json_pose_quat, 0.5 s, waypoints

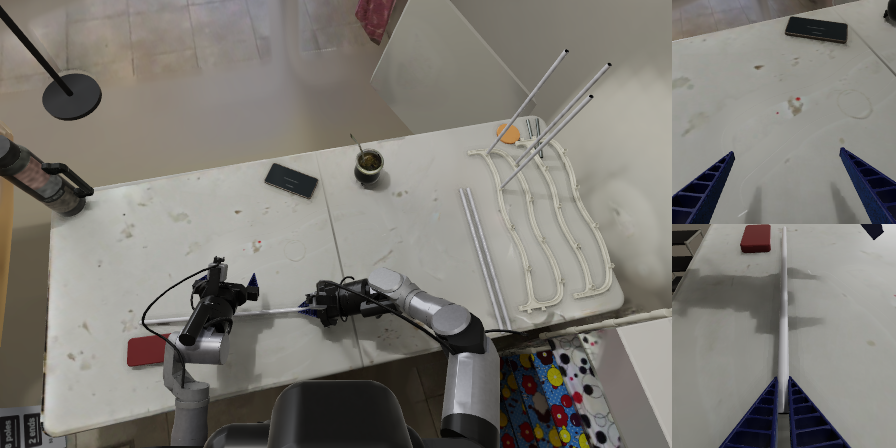R 343 39 32, -9 84 -54, 99 10 0, 11. L 428 220 114, 78 -12 -62, -13 -99 4, 103. Camera 153 4 1216, 36 -6 -93, -1 -100 5
{"right": {"position": [0.343, 0.039, 0.032], "rotation": [0.357, -0.587, -0.652, -0.322], "gripper": 0.011}, "left": {"position": [0.428, 0.220, 0.114], "rotation": [0.044, 0.898, -0.049, 0.435], "gripper": 0.103}}

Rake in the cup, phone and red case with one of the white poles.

{"right": {"position": [0.418, -0.051, 0.042], "rotation": [0.295, -0.703, -0.507, -0.402], "gripper": 0.000}}
